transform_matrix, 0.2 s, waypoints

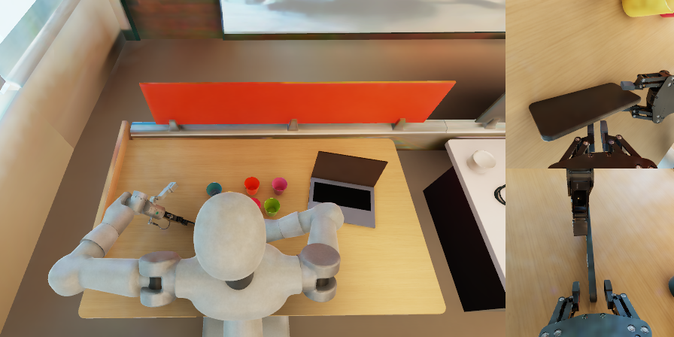R 293 183 54, 41 75 -52, 91 -35 23, 32. L 307 270 79, -5 -57 -82, -31 -77 56, 8. Camera -139 -29 1341, 50 -2 -87, -3 -100 0
right matrix: 0.010 0.910 0.415 0.293 0.564 -0.348 0.749 0.183 0.826 0.226 -0.517 0.054; gripper: 0.032
left matrix: 0.950 -0.309 -0.050 0.307 -0.280 -0.770 -0.573 0.270 0.139 0.558 -0.818 0.079; gripper: 0.008

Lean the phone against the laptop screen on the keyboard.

right matrix: 0.012 0.910 0.415 0.293 0.565 -0.349 0.748 0.185 0.825 0.225 -0.518 0.051
left matrix: 0.950 -0.309 -0.049 0.307 -0.279 -0.770 -0.574 0.270 0.140 0.559 -0.817 0.078; gripper: 0.009
